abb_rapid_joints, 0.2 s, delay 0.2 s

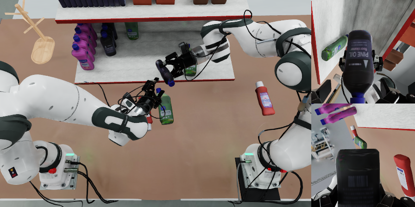R joints 20 29 10 -115 86 109 -29, 417 -21 197, -34 91 -24, -30 -34 -89, 71. L joints -60 12 -11 -143 138 114 82, 330 -8 220, 83 -55 -10, 31 31 90, 88. Camera -94 15 1044, 36 0 -93, 0 -100 0
T_ROB_R: MoveAbsJ [19.8,29.2,9.6,-114.7,86.2,108.9,-29.0], vmax, fine, tool0;
T_ROB_R: g_MoveTo 70.6;
T_ROB_L: MoveAbsJ [-60.5,12.4,-11.4,-143.1,138.1,113.7,82.4], vmax, fine, tool0;
T_ROB_L: g_MoveTo 88.2;

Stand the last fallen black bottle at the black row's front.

T_ROB_R: MoveAbsJ [19.8,28.9,9.6,-115.2,86.3,109.2,-29.1], vmax, fine, tool0;
T_ROB_R: g_MoveTo 31.1;
T_ROB_L: g_MoveTo 88.6;
